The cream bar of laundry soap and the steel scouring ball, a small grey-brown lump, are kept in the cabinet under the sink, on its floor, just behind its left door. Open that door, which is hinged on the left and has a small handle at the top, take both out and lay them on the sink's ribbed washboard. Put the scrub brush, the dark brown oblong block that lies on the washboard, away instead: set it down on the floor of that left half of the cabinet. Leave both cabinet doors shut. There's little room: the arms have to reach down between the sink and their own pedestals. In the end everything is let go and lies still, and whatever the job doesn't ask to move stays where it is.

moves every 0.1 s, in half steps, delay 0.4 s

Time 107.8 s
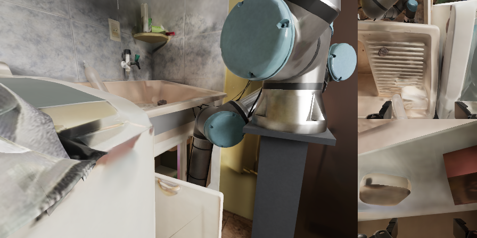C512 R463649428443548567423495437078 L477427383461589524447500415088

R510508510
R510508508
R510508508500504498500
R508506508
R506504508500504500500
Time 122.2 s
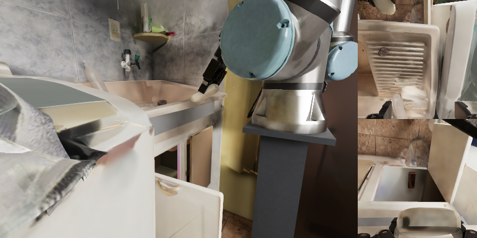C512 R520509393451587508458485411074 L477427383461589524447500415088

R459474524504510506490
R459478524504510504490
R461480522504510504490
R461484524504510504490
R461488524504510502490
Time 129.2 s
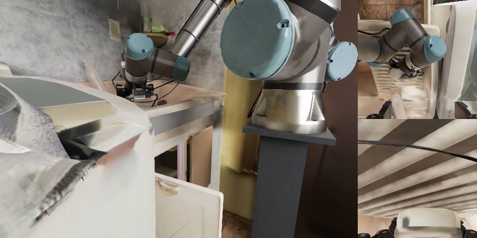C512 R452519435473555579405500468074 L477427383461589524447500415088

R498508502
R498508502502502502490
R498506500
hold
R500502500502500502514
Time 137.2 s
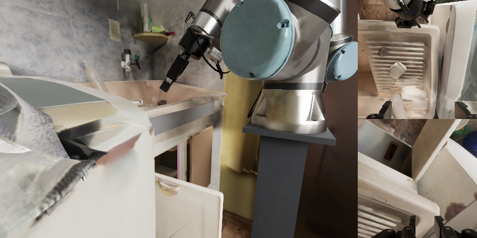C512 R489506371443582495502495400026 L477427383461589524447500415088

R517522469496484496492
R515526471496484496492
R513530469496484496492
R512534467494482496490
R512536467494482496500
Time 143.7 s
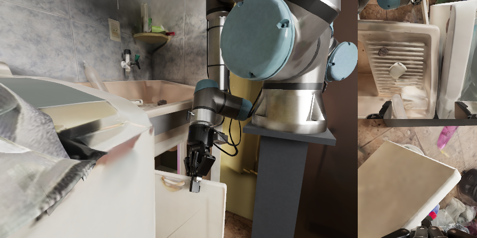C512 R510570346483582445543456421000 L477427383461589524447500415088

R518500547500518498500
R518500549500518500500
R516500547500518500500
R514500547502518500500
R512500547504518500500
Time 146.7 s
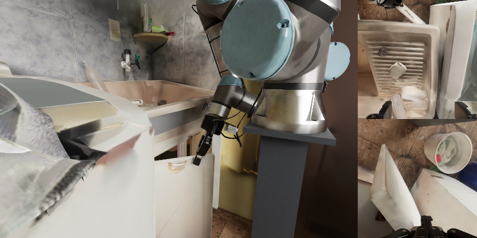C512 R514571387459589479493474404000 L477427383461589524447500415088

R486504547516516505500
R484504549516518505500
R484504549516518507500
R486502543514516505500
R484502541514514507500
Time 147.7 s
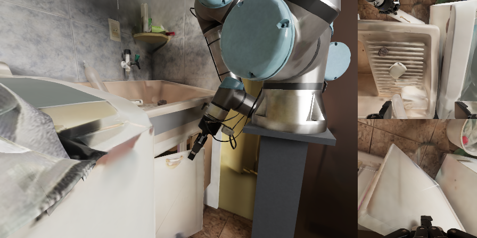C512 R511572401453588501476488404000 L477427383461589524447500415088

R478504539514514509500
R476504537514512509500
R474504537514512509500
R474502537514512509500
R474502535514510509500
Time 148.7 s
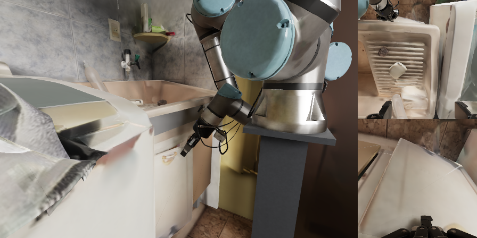C512 R503573413447582521464500407000 L477427383461589524447500415088

R487502517508506506500
R487502517508506506500
R487502517506504506500
R487502515506504504500
R489502515506504504500
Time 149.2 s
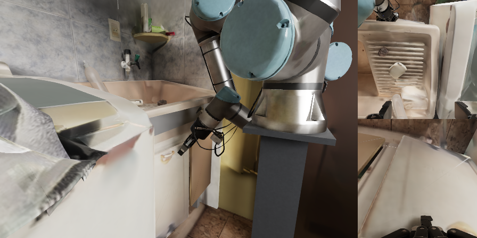C512 R501574417445579527460503408000 L477427383461589524447500415088

R489500513506504504500
R490500510504504504500
R492500510504502504500
R492500508
R494500508504502502500
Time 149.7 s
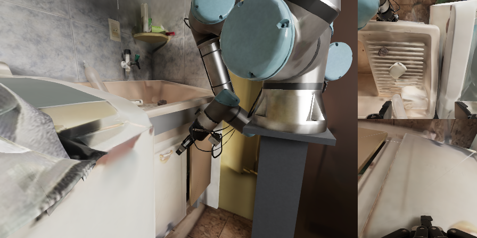C512 R499574419444576531458506410000 L477427383461589524447500415088

R494500508
R494502508504502502500
R494502508
R494502506504502502500
R494500506
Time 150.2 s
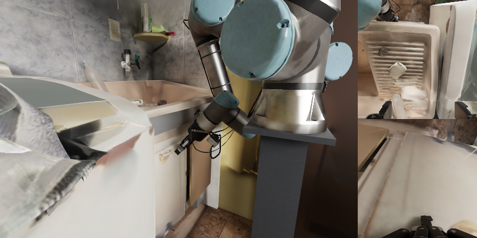C512 R498574420443575533457507410000 L477427383461589524447500415088

R494500506504502504500
R494500506
R494500508
R494500508502502502500
R496500506
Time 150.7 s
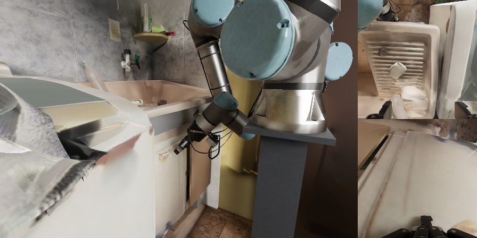C512 R497574421443574535456508411000 L477427383461589524447500415088

R498500504
hold
hold
hold
hold
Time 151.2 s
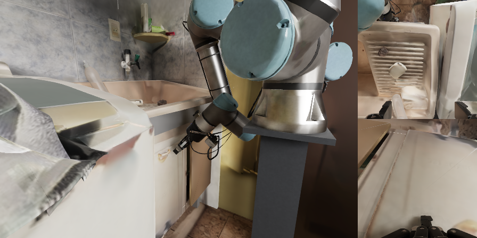C512 R496574422442573537455509411000 L477427383461589524447500415088

R529478483494506502500
R558454465486510503500
R584422450478514505514
R597396441470516507505
R599376439466516508518
R597362441462516508518
R589352444462516510521
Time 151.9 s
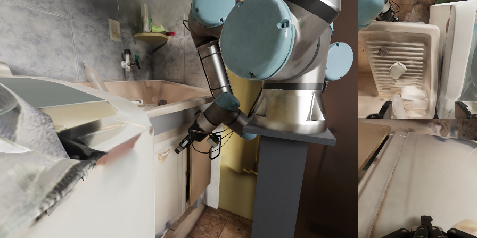C512 R500571420443574536452506412000 L477427383461589524447500415088

R584344448465516512525
R562380461474512509530
R552376464477514515527
R544370462479514521517
R528352467481518531529
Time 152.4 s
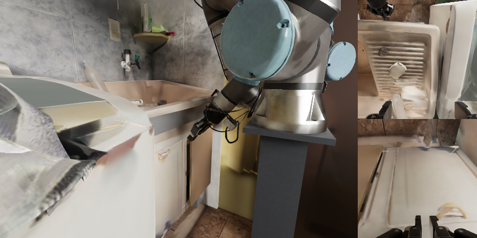C512 R513554412442577529445490417017 L477427383461589524447500415088

R517336471484522539519
R491330486486526545529
R470328499488528547529
R447336515488530549531
R427346525490530549527
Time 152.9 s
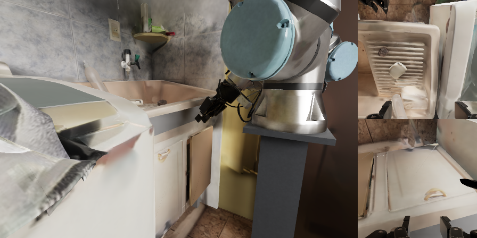C512 R520534406437574524441475424046 L477427383461589524447500415088

R437384523494522536516
R455422518495516524513
R474454511497508514500
R486476507498504508500
R494488502
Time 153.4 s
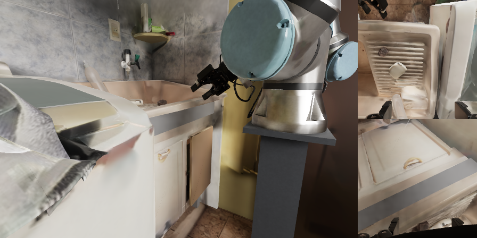C512 R515509407425559530439456435080 L477427383461589524447500415088

R496492502
R498496500
hold
hold
hold
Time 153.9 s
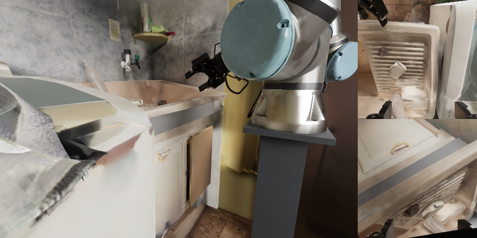C512 R511502408422553533439450438088 L477427383461589524447500415088

hold
hold
hold
hold
hold
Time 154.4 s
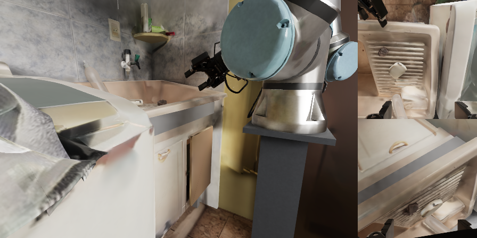C512 R510501408422553533440449439088 L477427383461589524447500415088

hold
hold
hold
hold
hold
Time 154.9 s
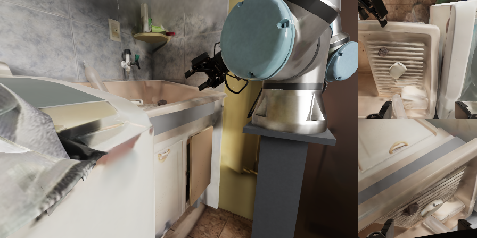C512 R510502408422553533440449438088 L477427383461589524447500415088

hold
hold
hold
hold
hold
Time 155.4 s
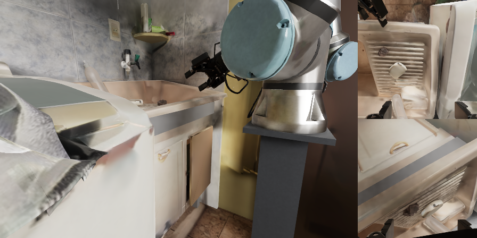C512 R511502408422553533440449438088 L477427383461589524447500415088

done
